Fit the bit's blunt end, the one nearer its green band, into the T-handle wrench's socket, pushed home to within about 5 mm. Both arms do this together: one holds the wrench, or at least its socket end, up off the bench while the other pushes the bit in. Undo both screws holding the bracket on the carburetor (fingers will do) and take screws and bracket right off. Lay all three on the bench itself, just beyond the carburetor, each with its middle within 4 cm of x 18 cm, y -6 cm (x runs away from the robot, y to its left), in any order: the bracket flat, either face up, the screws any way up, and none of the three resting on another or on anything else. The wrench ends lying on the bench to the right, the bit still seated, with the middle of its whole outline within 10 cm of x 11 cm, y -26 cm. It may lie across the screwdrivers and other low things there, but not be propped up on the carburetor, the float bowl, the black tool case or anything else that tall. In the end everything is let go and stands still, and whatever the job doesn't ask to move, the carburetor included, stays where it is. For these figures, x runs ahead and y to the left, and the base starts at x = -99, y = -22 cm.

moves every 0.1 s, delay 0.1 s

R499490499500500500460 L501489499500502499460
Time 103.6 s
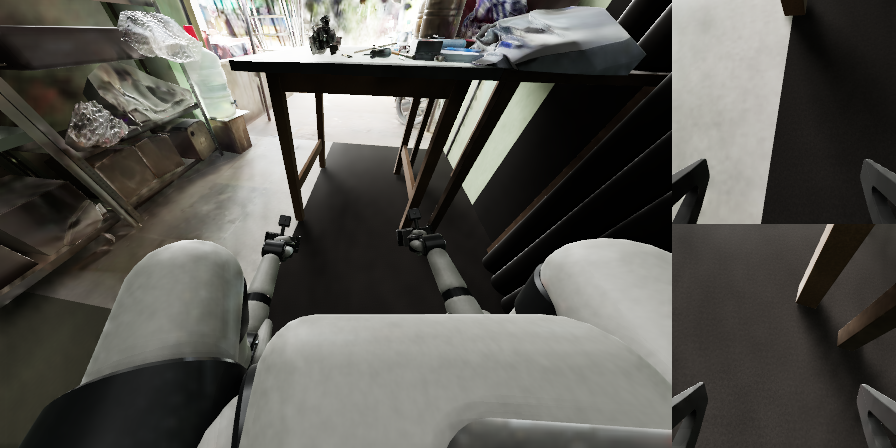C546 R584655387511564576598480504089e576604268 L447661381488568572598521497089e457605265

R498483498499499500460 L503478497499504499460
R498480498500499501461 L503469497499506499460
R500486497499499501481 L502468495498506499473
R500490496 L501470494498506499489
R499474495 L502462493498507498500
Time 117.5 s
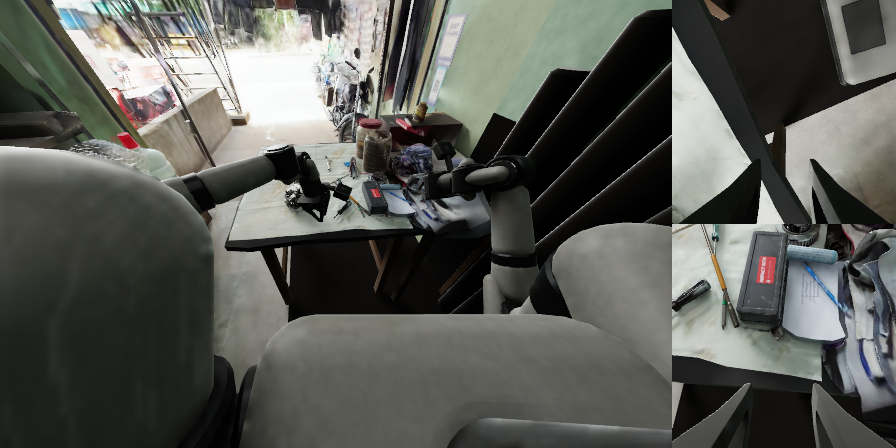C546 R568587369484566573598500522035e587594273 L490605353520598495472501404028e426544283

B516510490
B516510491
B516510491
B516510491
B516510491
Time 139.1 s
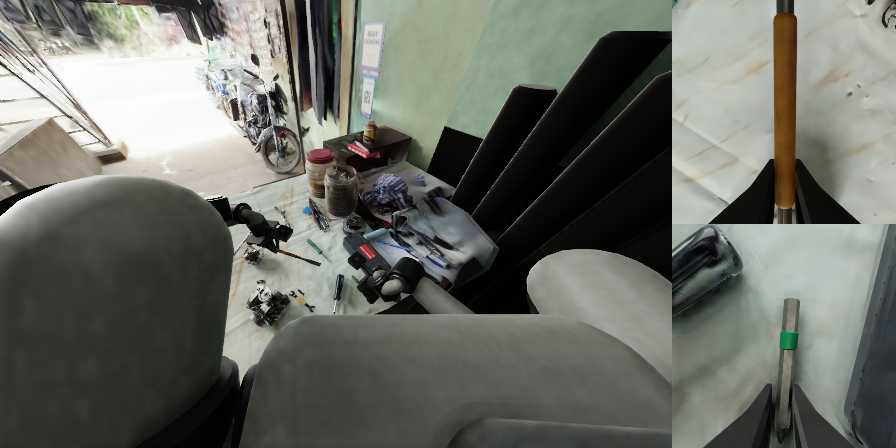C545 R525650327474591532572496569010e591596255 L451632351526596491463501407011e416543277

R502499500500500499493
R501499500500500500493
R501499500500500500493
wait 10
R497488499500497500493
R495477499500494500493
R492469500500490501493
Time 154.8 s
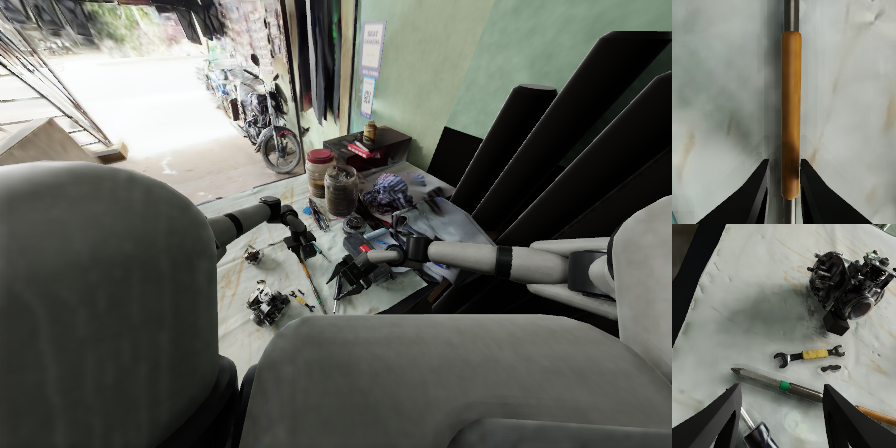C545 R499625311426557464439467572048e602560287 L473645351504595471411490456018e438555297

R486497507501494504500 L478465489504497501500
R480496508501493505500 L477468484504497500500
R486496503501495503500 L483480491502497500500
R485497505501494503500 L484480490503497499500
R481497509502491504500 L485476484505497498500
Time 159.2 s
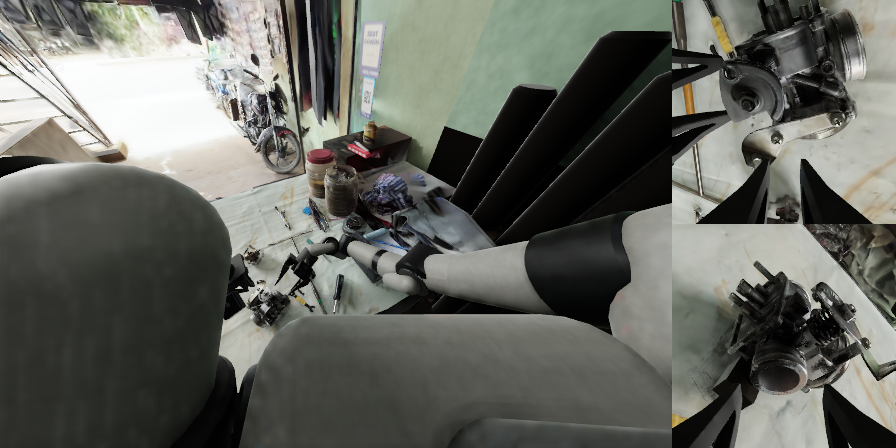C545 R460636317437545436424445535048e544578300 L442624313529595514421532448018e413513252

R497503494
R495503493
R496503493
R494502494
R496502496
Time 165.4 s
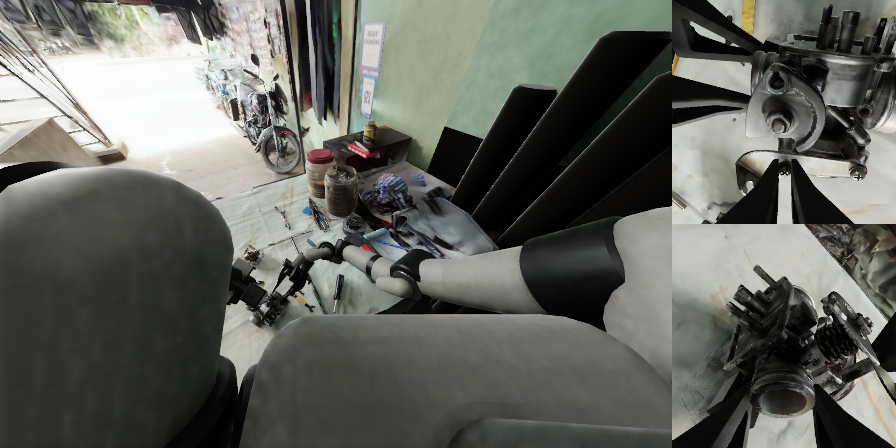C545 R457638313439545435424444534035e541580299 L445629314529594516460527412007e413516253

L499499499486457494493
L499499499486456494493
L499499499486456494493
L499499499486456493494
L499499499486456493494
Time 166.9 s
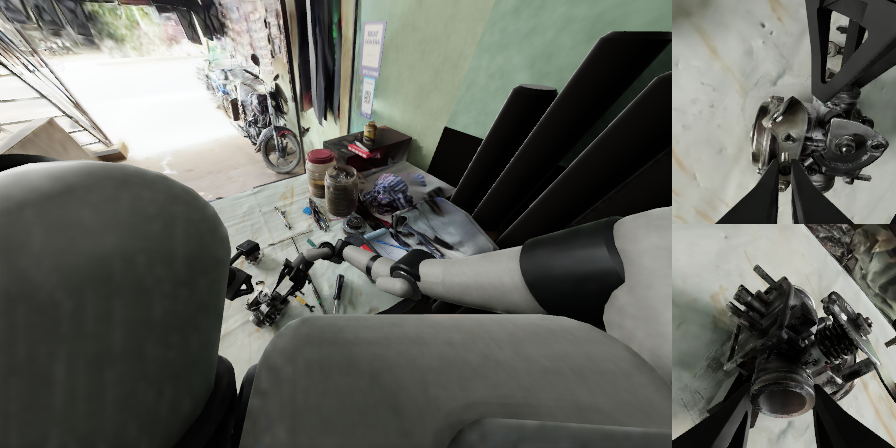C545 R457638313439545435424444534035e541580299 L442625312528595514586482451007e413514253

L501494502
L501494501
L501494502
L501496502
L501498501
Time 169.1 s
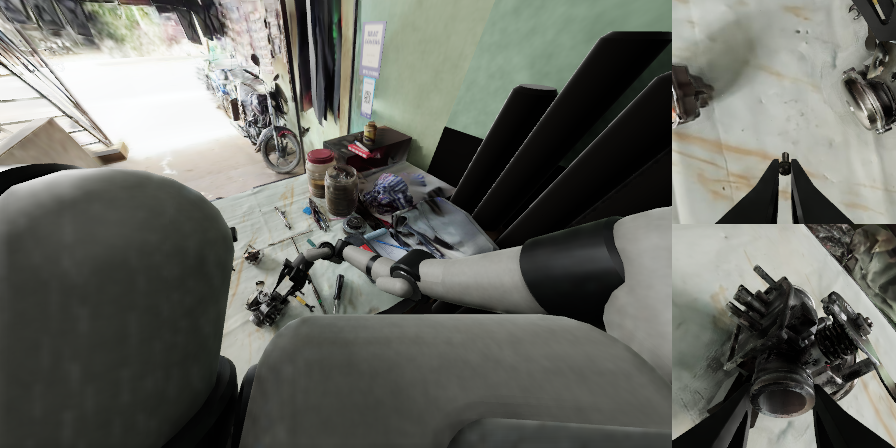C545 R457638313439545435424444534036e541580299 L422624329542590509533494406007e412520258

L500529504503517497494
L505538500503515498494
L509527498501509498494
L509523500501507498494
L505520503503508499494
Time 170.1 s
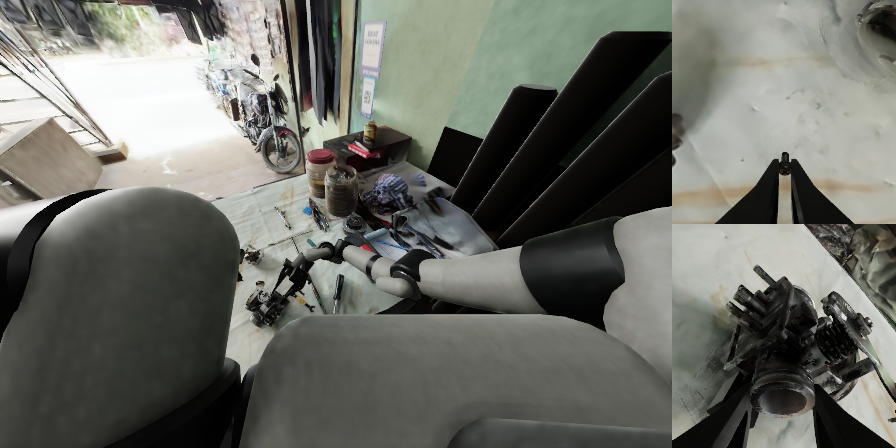C545 R457638313439545435424444534036e541580299 L423643330546589501504499400007e412537267

L504511501
L503510501
L503509502
L503509503
L503509502
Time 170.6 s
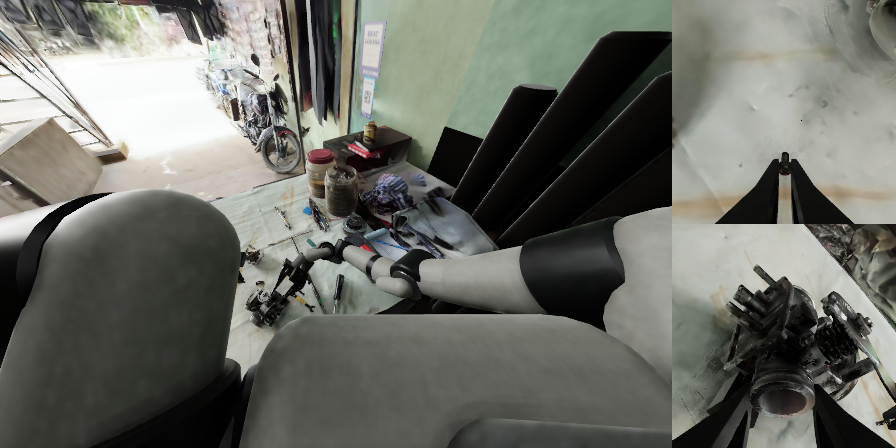C545 R457638313439545435424444534036e541580299 L423647330546589501503500400007e412541268

L503506502
L503503502
L503501503
L503501503
L502502503
L502501503
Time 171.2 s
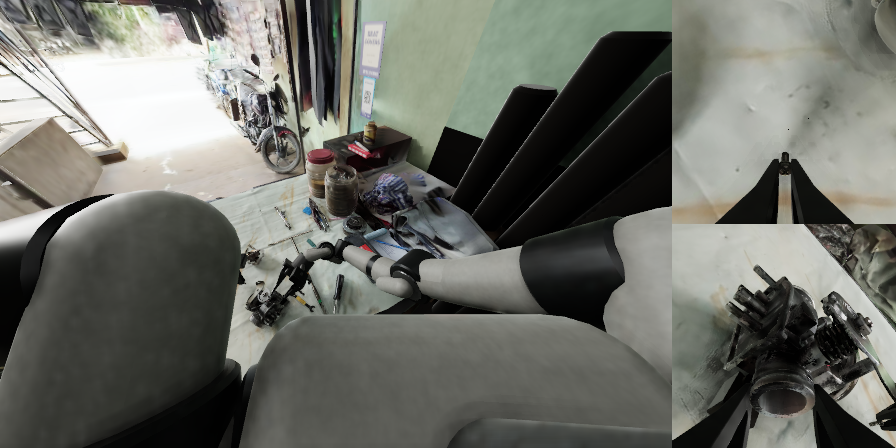C545 R457638313439545435424444534036e541580299 L423648330547588501503500400007e413542269

L502501501
hold
hold
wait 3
L500500500500501500514
L500500500500501500510
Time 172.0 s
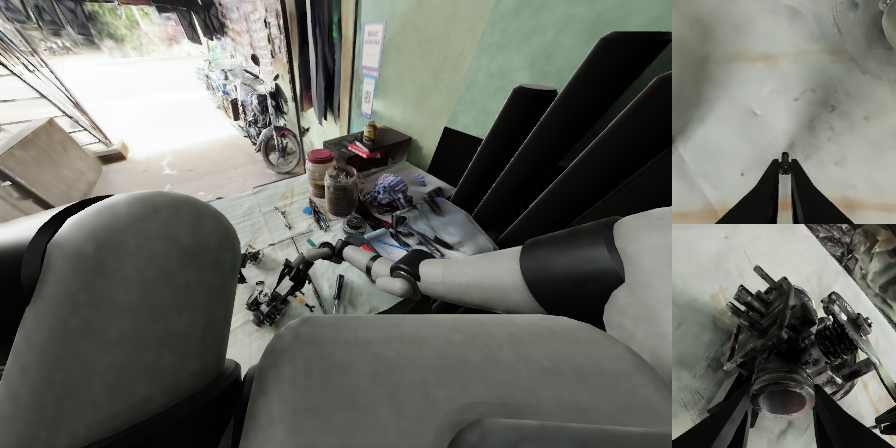C545 R457638313439545435424444534036e541580299 L423649331547588502502501400008e413543269

L500500499500500500507
hold
L499498500
L499498500
L499485500
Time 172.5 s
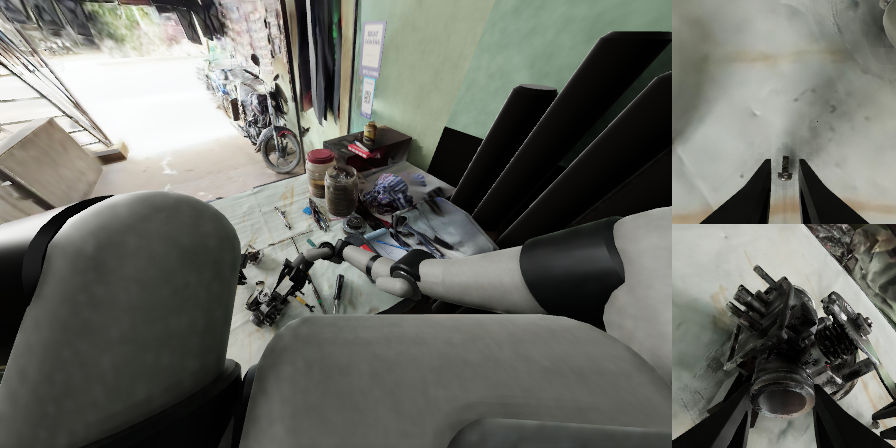C545 R457638313439545435424444534036e541580299 L424649330547588502502501400016e413542269

L499473500501501501500
L493458502504507503500
L489450503507512505500
L490452498509515505500
L494458493509516505500
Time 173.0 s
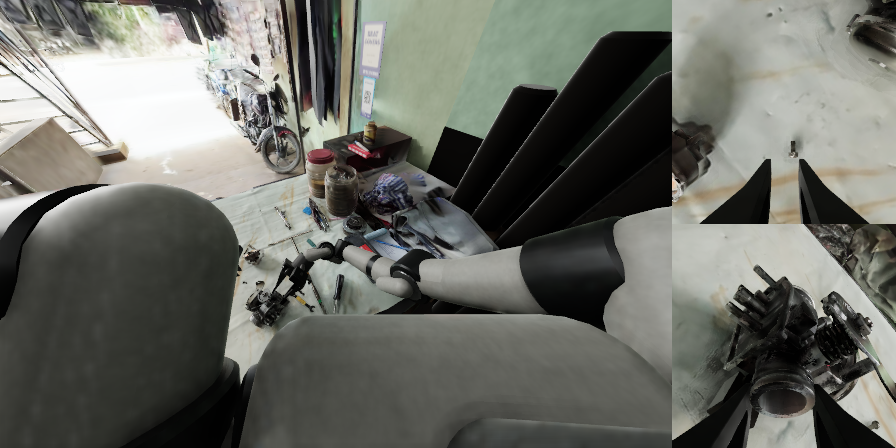C545 R457638313439545435424444534036e541580299 L423633331545589503490508401016e411532265

L499472487509515506500
L505482483509516506500
L509491479509516505500
L510495478509516505500
L511497476509516505500
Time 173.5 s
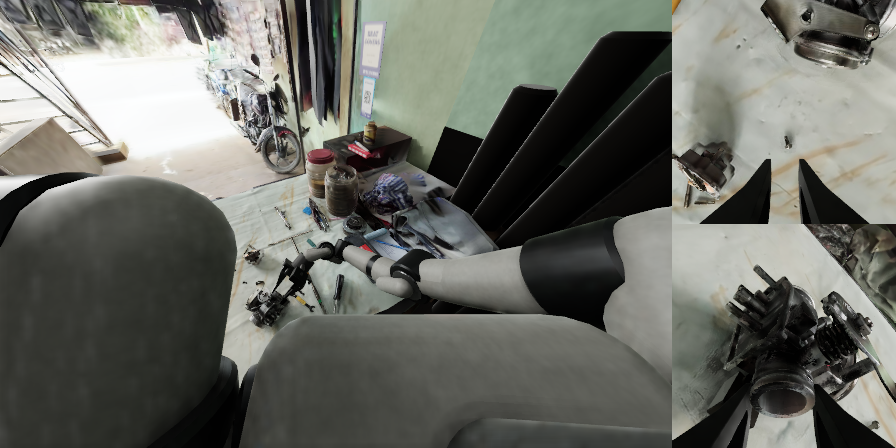C545 R457638313439545435424444534036e541580299 L426624323537593506460521411016e411520258

L511497477509516505500
L510497477509516505500
L508497480509515505500
L504497488506509503500
L503497490505507503500
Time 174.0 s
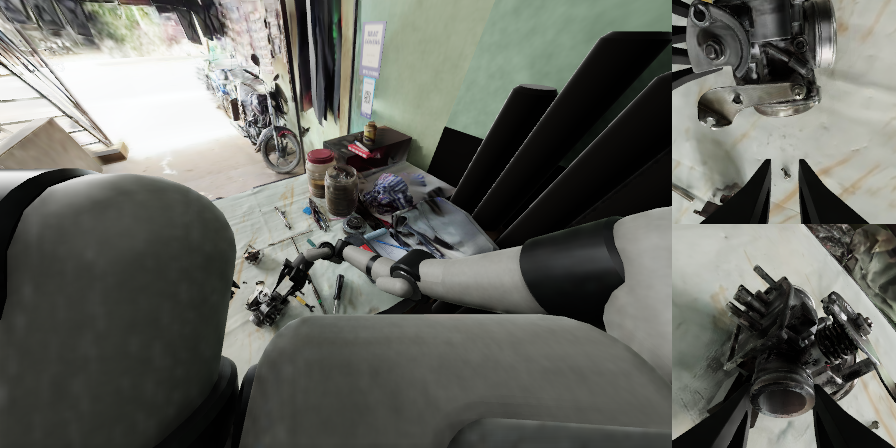C545 R457638313439545435424444534036e541580299 L433625311533594510435530430016e413514253

L504498489506508504500
L507498487505508503500
L503497493504506502500
L501499496504504502500
L502501496503503502500
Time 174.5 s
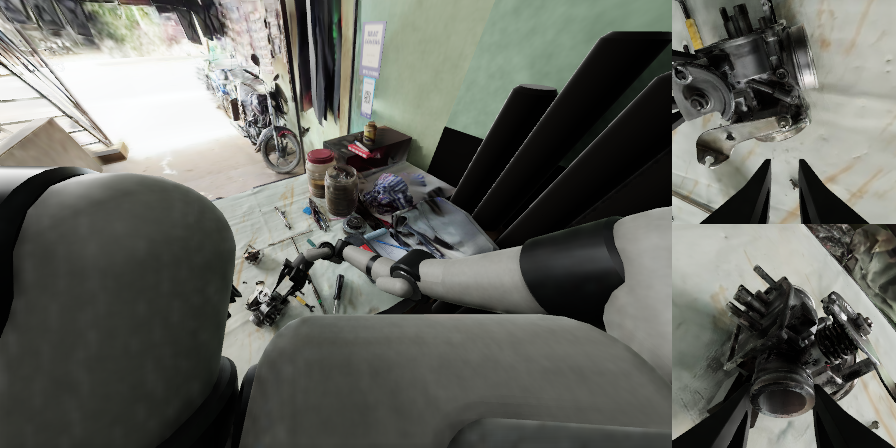C545 R457638313439545435424444534036e541580299 L435625306530595513425532442016e413511250

L504502495502503501500
L503502497502504501500
L502503495502504502500
L503503495502503501500
L503501496
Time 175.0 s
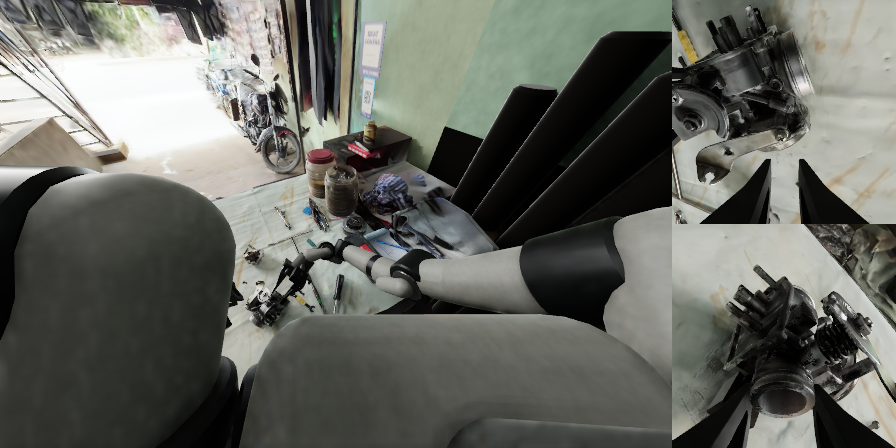C545 R457638313439545435424444534036e541580299 L437626305528595515421532448016e414511249

hold
hold
hold
hold
hold
hold
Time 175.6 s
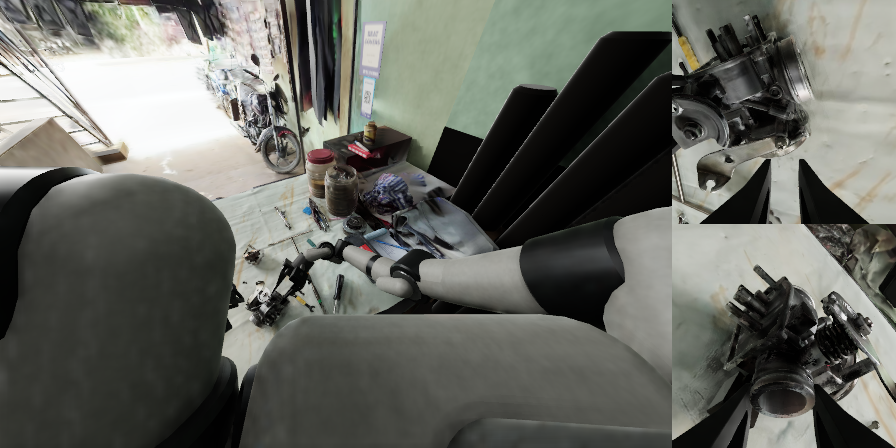C545 R457638313439545435424444534036e541580299 L437627304528595515420532449016e414511249

hold
L502504502
L504508504
L505508503
L504508503
L502507503
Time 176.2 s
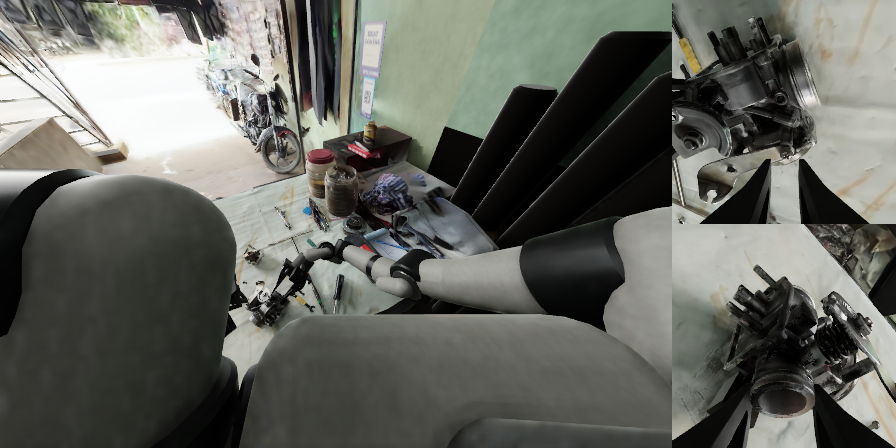C545 R457638313439545435424444534036e541580299 L439629305529594516421533449016e413513250

L502508503
L503508502
L502508502
L501506502
L500504501
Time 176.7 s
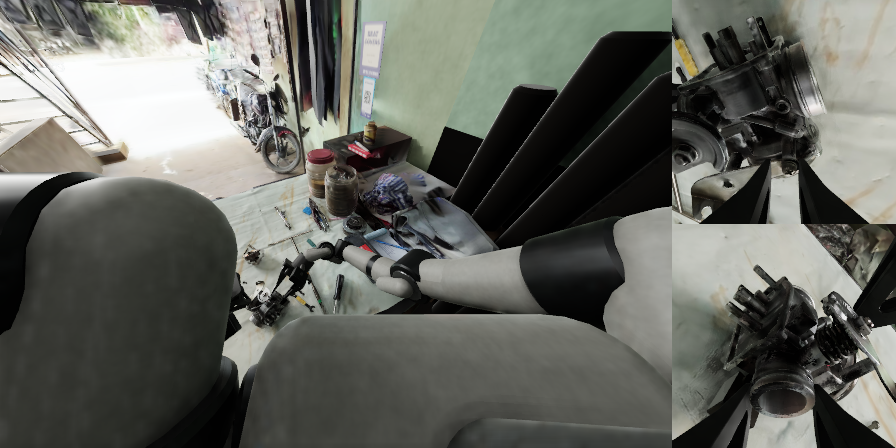C545 R457638313439545435424444534036e541580299 L440632305530594516421534449016e412515252

L499502501
L499502501
L499502501
L499502501
L499502500
L499502500
L499502500
L499502500
L499502501
L499502500
L499502500
L499502501
L499502501499500501484
L499502500499500501484
L500499499499500501493
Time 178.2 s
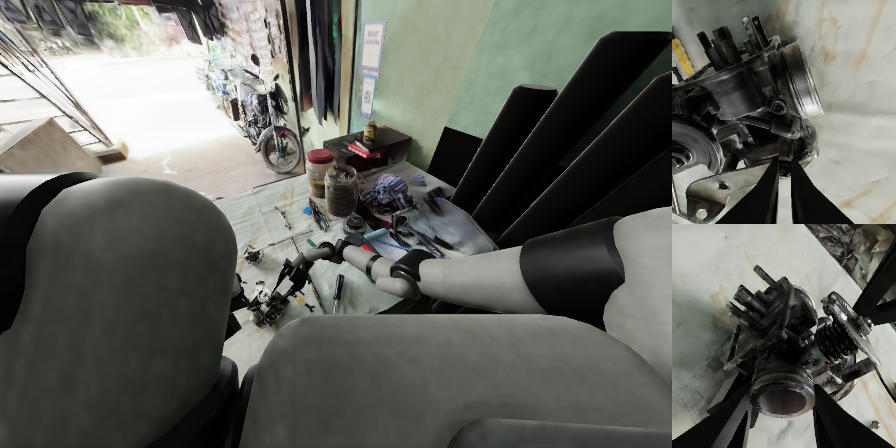C545 R457638313439545435424444534036e541580299 L440632305529594516421533449007e412515252

L501499500499500500494
L500499501499500501494
hold
hold
hold
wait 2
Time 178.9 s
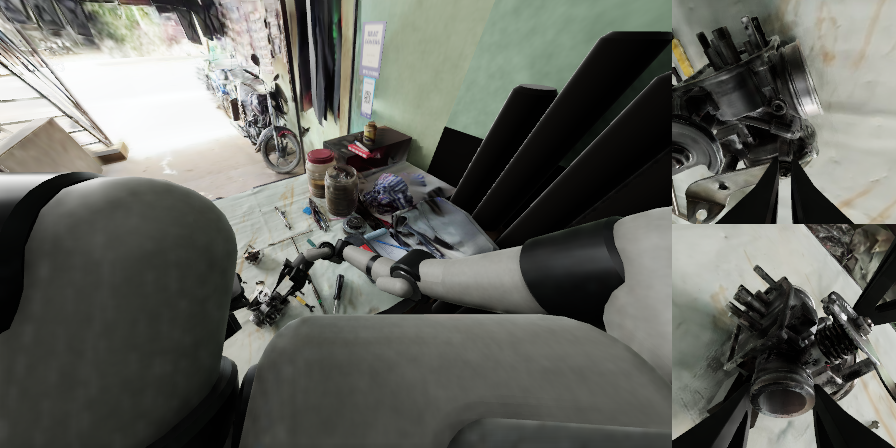C545 R457638313439545435424444534036e541580299 L440632305529595515421532449007e412515252

hold
hold
L501499500498495499494
L500498500497489498494
L500498501494479496494
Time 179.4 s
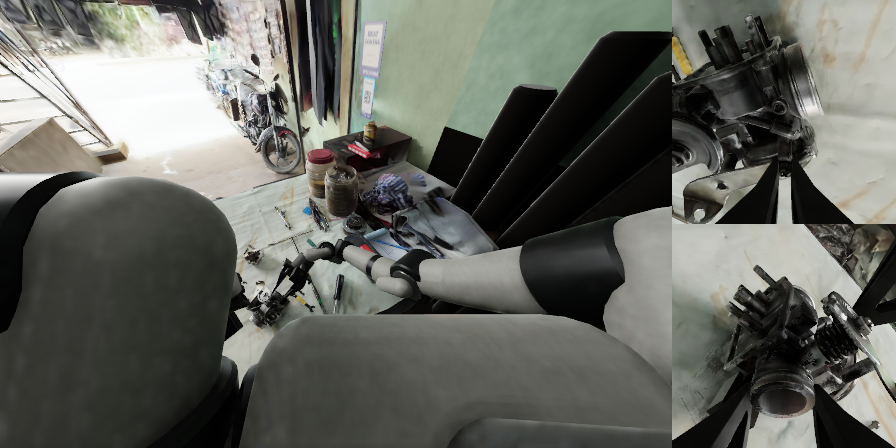C545 R457638313439545435424444534035e541580299 L440632305528595514423531444007e412515252

L499498501492470496494
L499498501490462495493
L499499500488458494494
L498499500487456494494
L498499500487456495494
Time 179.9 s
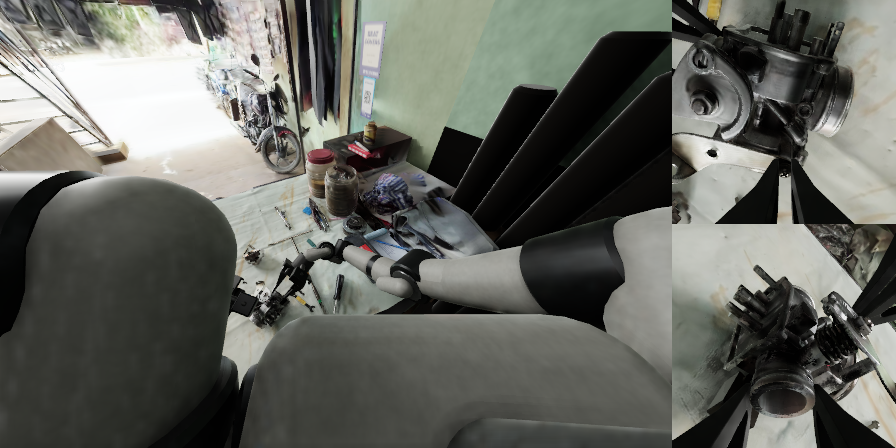C545 R457638313439545435424444534035e541580299 L440632305529595514475522405007e413514251

L498499500487456495494
L498499500487456495494
L498499500487456495494
L498499500488456495494
L498499500488456495494
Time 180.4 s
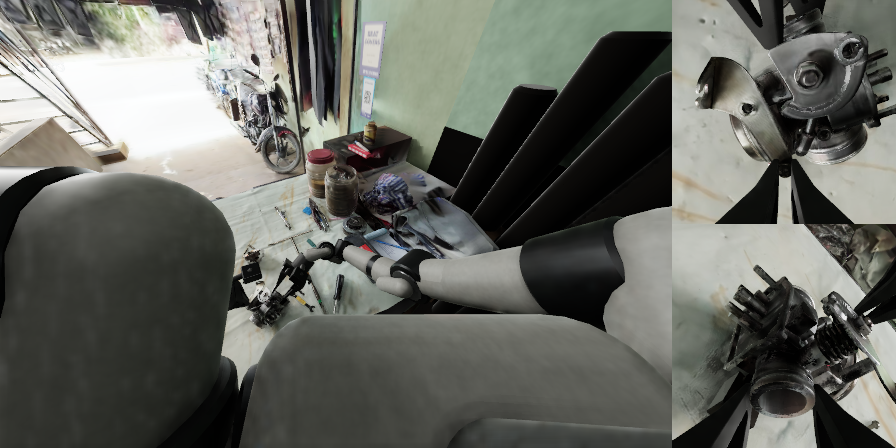C545 R457638313439545435424444534036e541580299 L440632306529595514554495416007e413513250

L499500500487456495494
L500497499492475497494
L498493499498495500494
L496491498
L496488497
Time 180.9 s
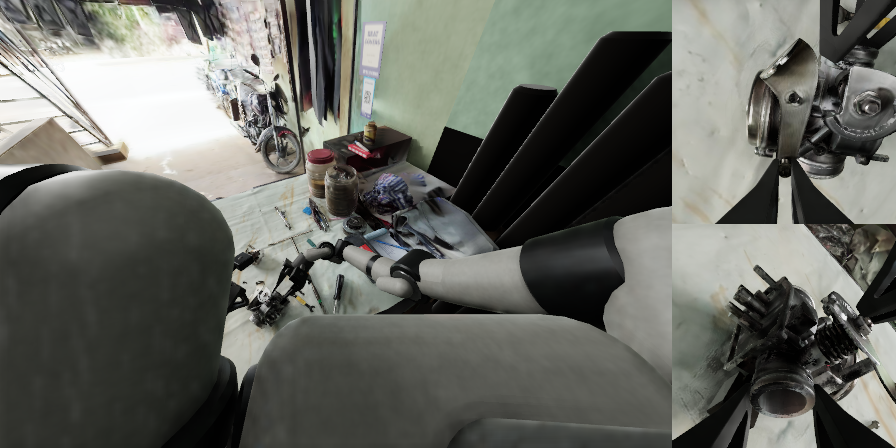C545 R457638313439545435424444534035e541580299 L439631306529595514585481451007e413514251

L495488497
L493488497
L492492497
L493496498
L495499498
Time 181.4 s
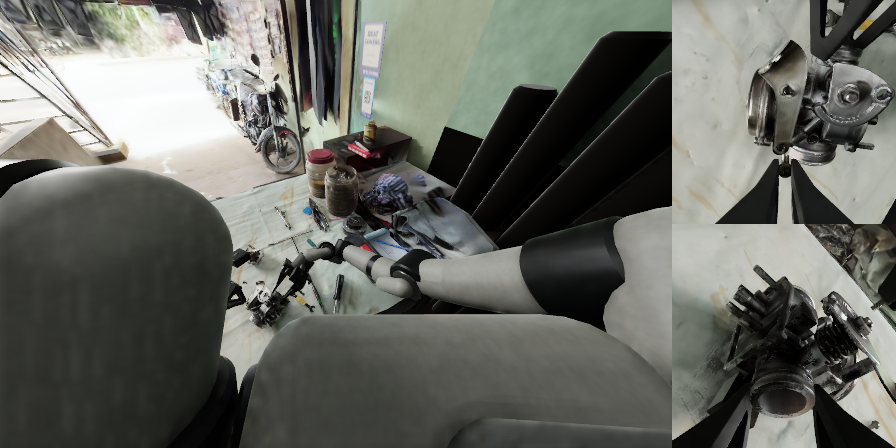C545 R457638313439545435424444534036e541580299 L439626305530594514585480451007e414510249

L495499498
L495499498
L495499498
L496499498
L497498499
L498499500
hold
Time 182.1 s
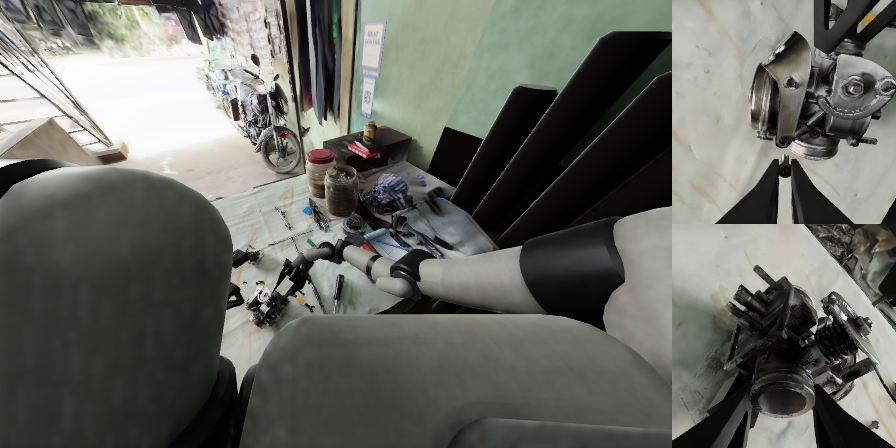C545 R457638313439545435424444534036e541580299 L438626305529595514585481451007e414510248

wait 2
L494499507502507500494
L488499514504514499494
L485499520506517497494
L487499520506517497494
L490501517504517497494
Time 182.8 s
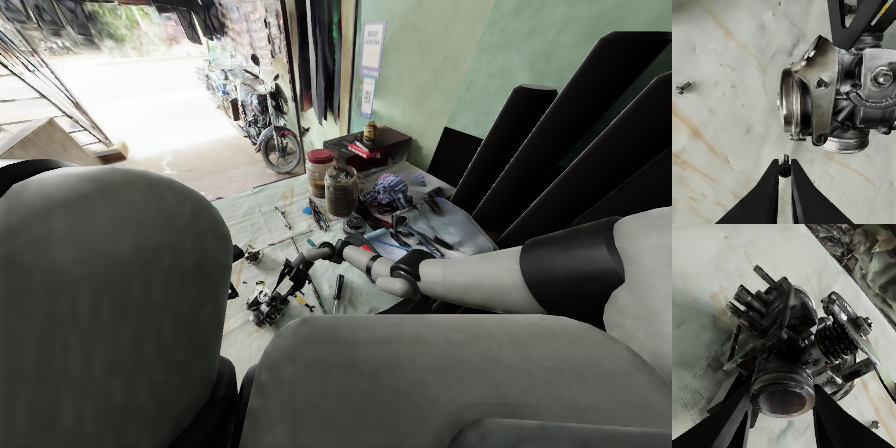C545 R457638313439545435424444534036e541580299 L432626310532594514574484435007e414510249

L489501517504518497493
L489500519505518497494
L489501517505518497494
L490502517505518497494
L490504516504518497493
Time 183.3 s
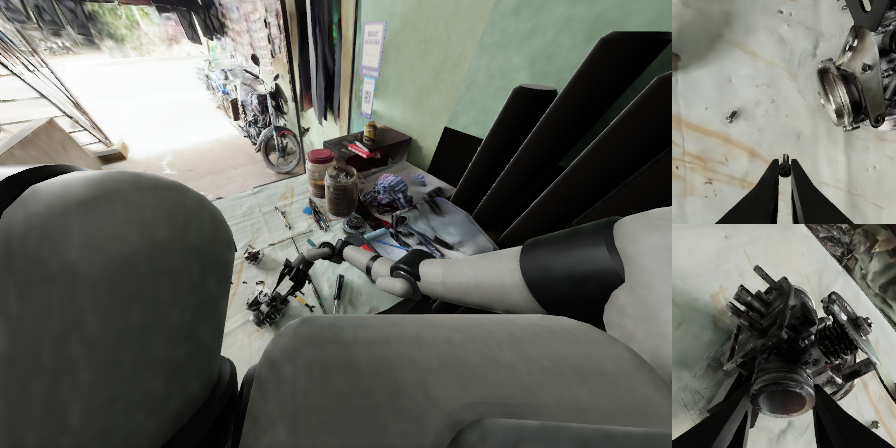C545 R457638313439545435424444534036e541580299 L423625320539591511546491412007e412515254

L493508514504518497494
L495512512504518497494
L501522507503517497494
L505530504503517497494
L510532500503515496494
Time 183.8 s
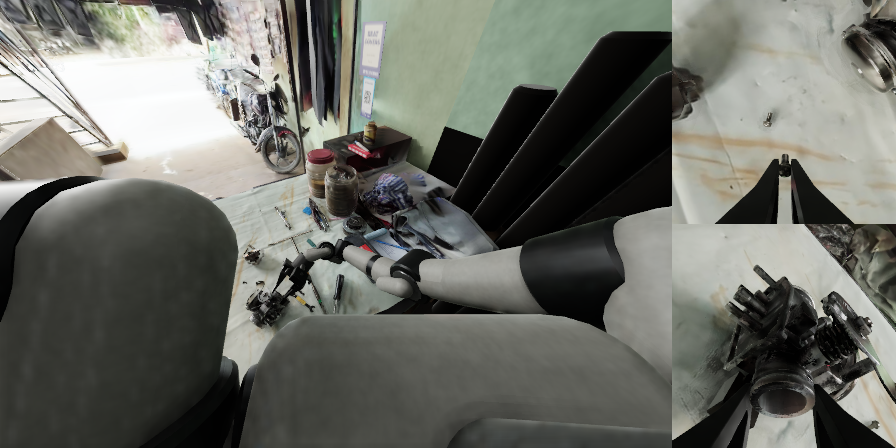C545 R457638313439545435424444534036e541580299 L419631326543590507520498402007e411524260

L510528498502511496493
L508522499502508498494
L506513501501505499494
L505510503501503498494
L503510503502502498494
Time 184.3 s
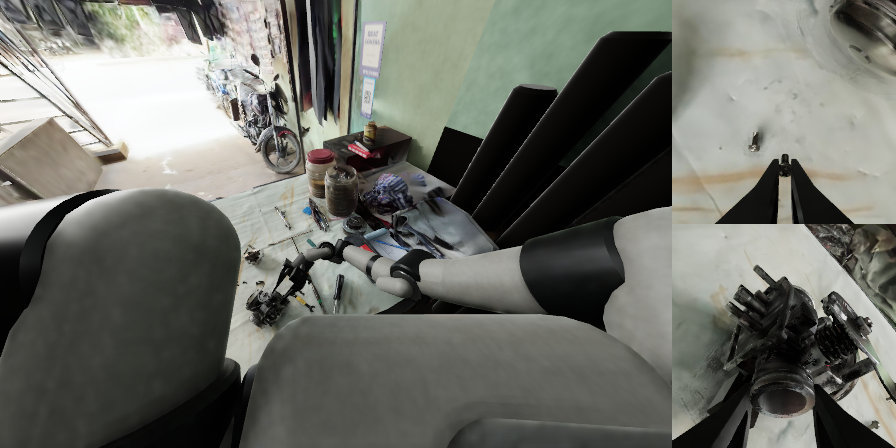C545 R457638313439545435424444534036e541580299 L421642326546589502504500400007e411535265

L504511500
L505509500
L504507503
L503507504
L503508502
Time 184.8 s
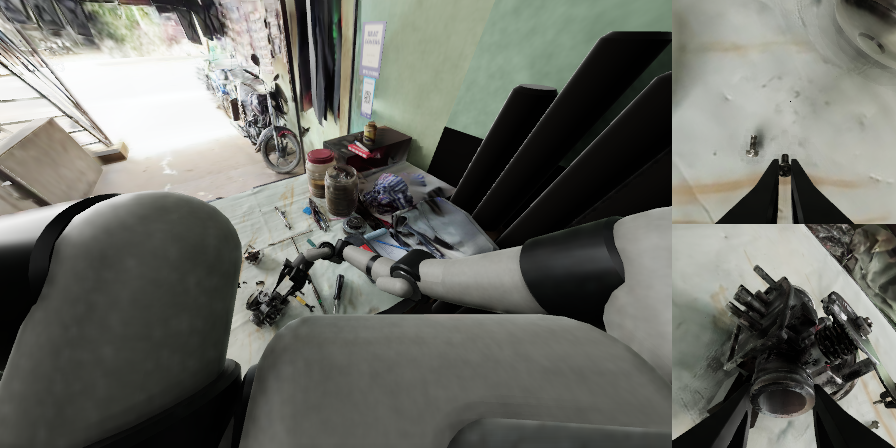C545 R457638313439545435424444534036e541580299 L421646325546589502503500400007e411538266

L504507502
L503503502
L503501503
L503500503
L503500503
L503500503
L503500502
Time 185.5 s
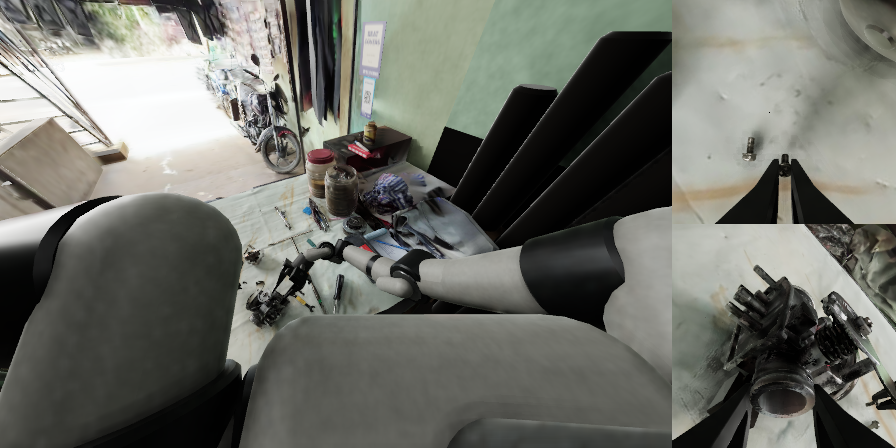C545 R457638313439545435424444534036e541580299 L421648325547588502503500400007e412540267

L502500502
hold
hold
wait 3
L500499500500501500514
L500499500500501500510
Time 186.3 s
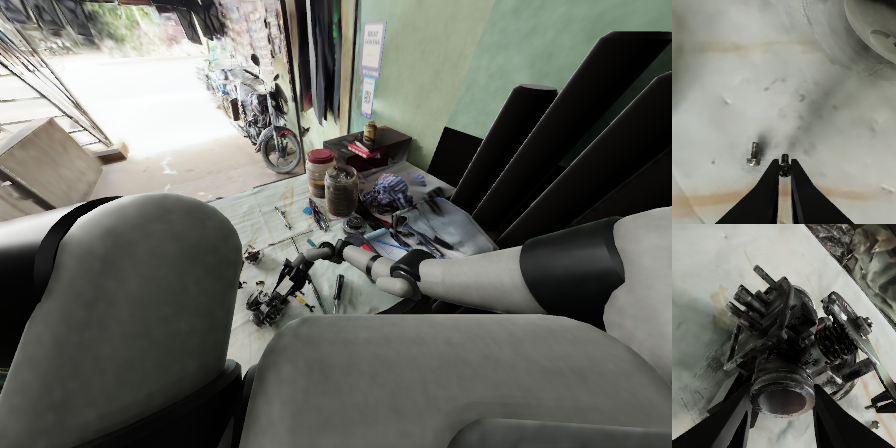C545 R457638313439545435424444534036e541580299 L422648326547588502503501400008e412540267

L500499499500500500507
hold
hold
hold
L499487500
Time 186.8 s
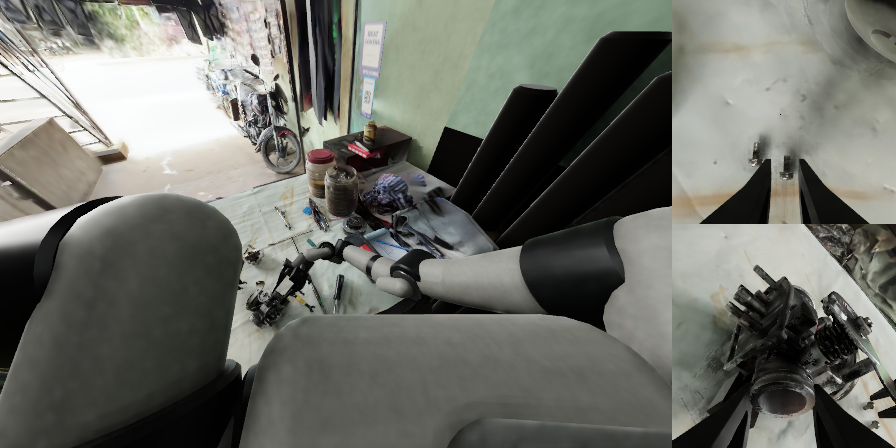C545 R457638313439545435424444534036e541580299 L422648326547588502502501400016e412539266

L499474500
L495459501500498502500
L490451502500497504500
L489448500500497504500
L490449499500497504500
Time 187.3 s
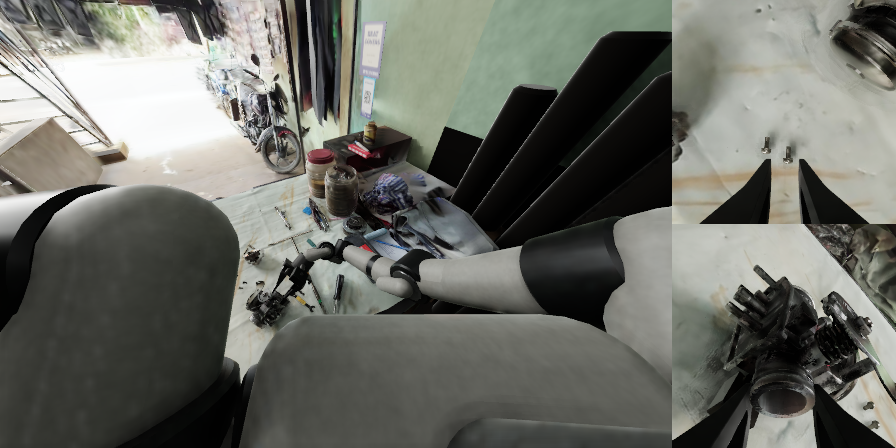C545 R457638313439545435424444534036e541580299 L422631326546589505505503400016e411526261

L503458494500495505500
L515466491500493506500
L527481490502493505500
L527491492503493505500
L517497494501495504500
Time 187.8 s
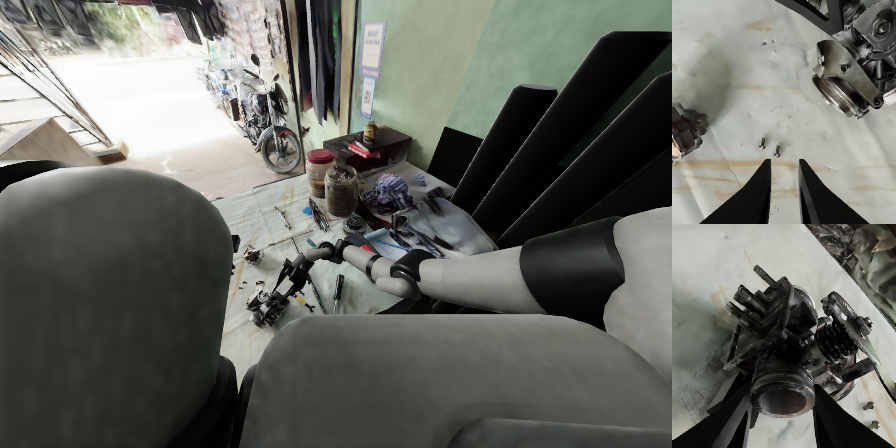C545 R457638313439545435424444534036e541580299 L430619322538592509514504401016e413513253

L514498495501496504500
L512498496501496505500
L517497494501497503500
L512498496501497503500
L507499497501497503500
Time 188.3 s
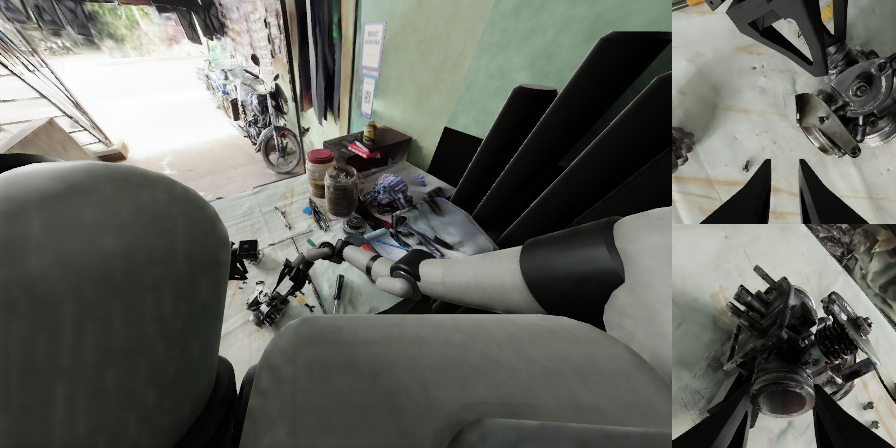C545 R457638313439545435424444534036e541580299 L439619319532594512521506402016e414510250

L506501498
L505502499
L505502499500499502500
L507502499
L510502499500499500500
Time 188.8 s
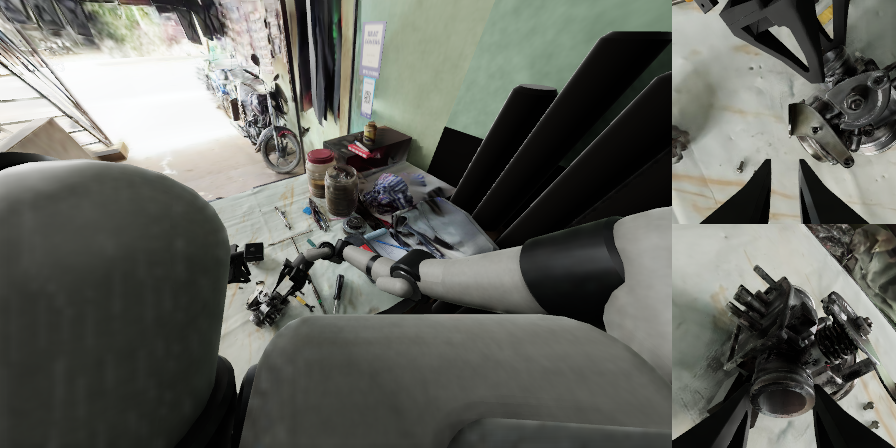C545 R457638313439545435424444534036e541580299 L441620318529595513523507403016e414510250

L507502500
L505501499
L503499500
hold
hold
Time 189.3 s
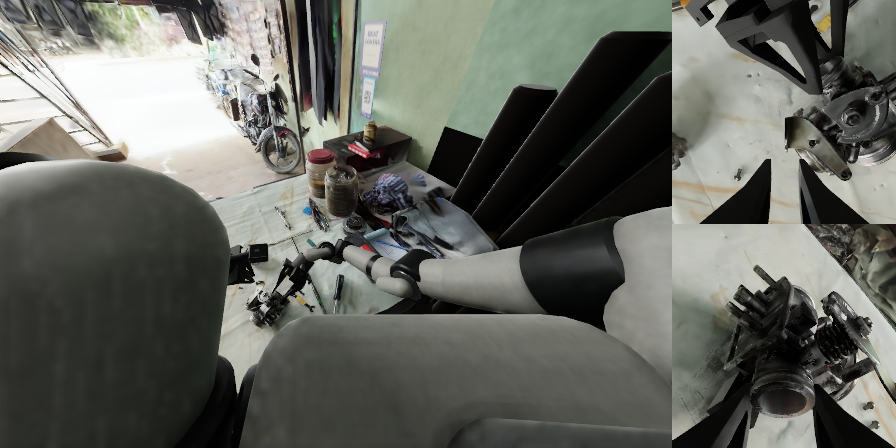C545 R457638313439545435424444534036e541580299 L443621318529595514524507403016e414511250

hold
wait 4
L502504501
L504508502500500501500
L504507501
L502507499
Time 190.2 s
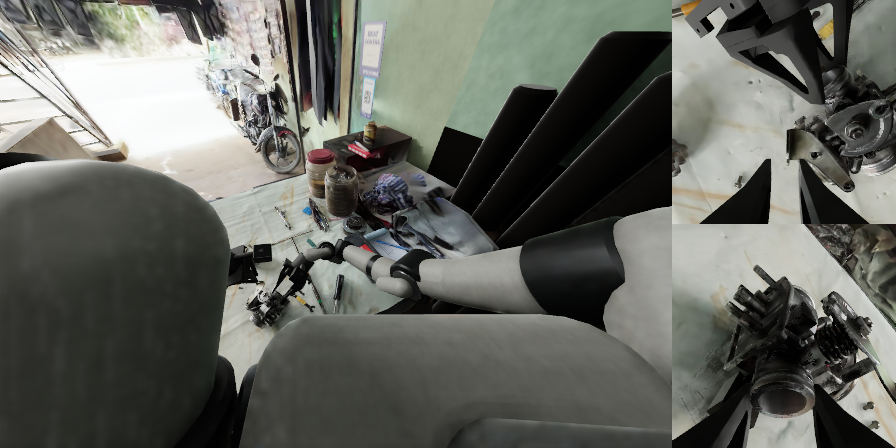C545 R457638313439545435424444534036e541580299 L445622319529595514524508403016e413513252

L500507500
L500508500
L500508500
L500508500
L499507500
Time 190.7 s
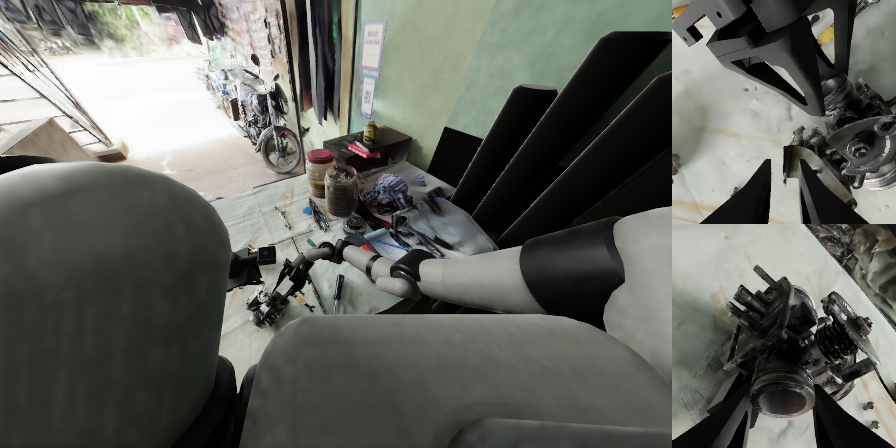C545 R457638313439545435424444534036e541580299 L447625319529595514524507403016e413515254

L498504500
L497502500
L496501500
L496501500
L497501500
L497501499
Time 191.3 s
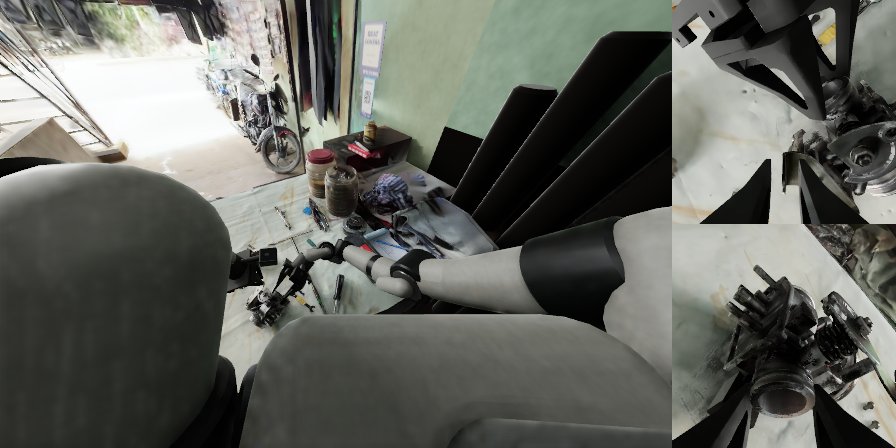C545 R457638313439545435424444534036e541580299 L447627319529595514524507403016e413516254

hold
hold
L499499500500501500484
L500499500500501500484
hold
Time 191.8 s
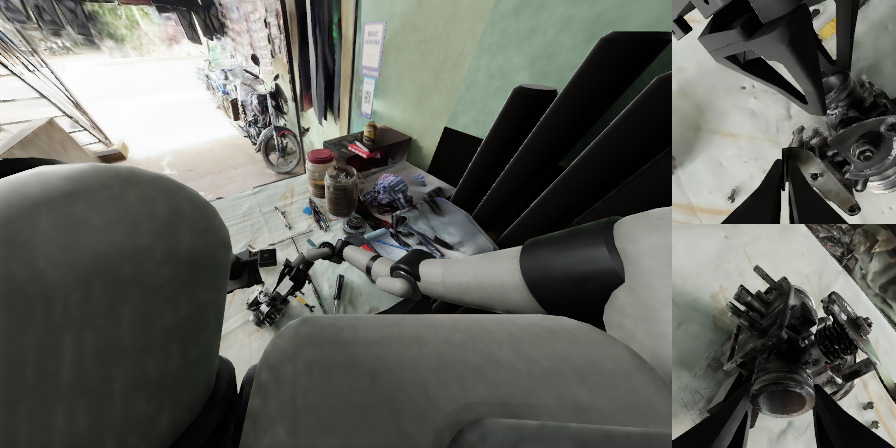C545 R457638313439545435424444533036e541580299 L446627319528595514523507403002e413516254

hold
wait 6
L498493499
L496487498
L494483497
L493481498
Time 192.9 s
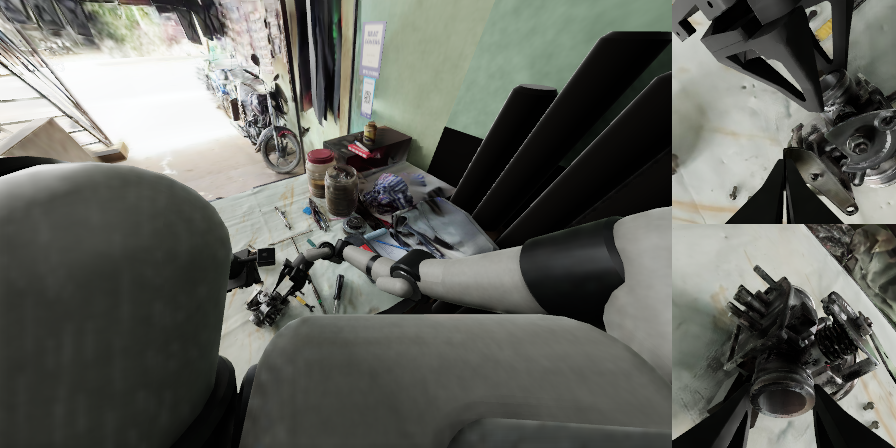C545 R457638313439545435424444533036e541580299 L446625319529595513522507403001e413515253

L496487499
L499494500
L501498499
L501498499
L501498499
L501498499
L501498499
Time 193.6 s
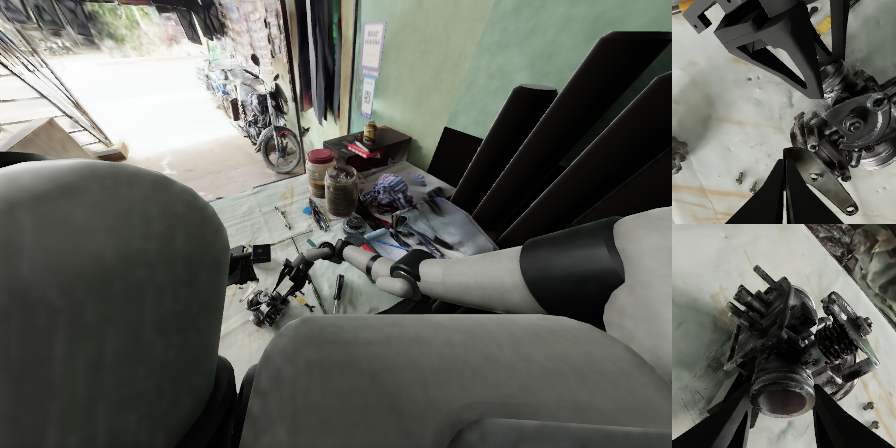C545 R457638313439545435424444533036e541580299 L444621319528595514522508403001e413512251

hold
hold
hold
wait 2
R500499500500500500514
R500499500500500500514
